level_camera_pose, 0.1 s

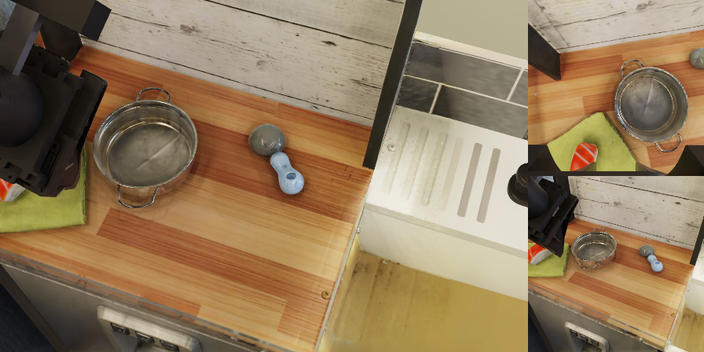R -187 542 322, 23 87 45, 87 2 -49, 44. Camera 596, 0 86 50, 100 0 0
R453636331523587545587502451044

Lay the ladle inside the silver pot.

R459633333517585551593503464044
